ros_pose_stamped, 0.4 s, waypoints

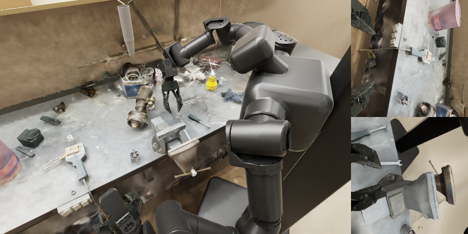R 390 -89 128, -43 49 -76, 74 67 1, 37. L 378 443 137, 75 -31 -59, -38 -93 1, 95. Camera 56 591 826, 31 -65 -70, -90 -43 -1
right_pose: {position: {x: 0.3901, y: -0.0890, z: 0.1279}, orientation: {x: -0.376, y: -0.859, z: -0.146, w: 0.316}}
right_gripper: {position: 0.0373}
left_pose: {position: {x: 0.3781, y: 0.4428, z: 0.1374}, orientation: {x: 0.874, y: -0.171, z: 0.445, w: 0.092}}
left_gripper: {position: 0.0946}

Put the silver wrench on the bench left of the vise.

right_pose: {position: {x: 0.3427, y: -0.1050, z: 0.0559}, orientation: {x: -0.319, y: -0.883, z: -0.115, w: 0.324}}
right_gripper: {position: 0.0319}
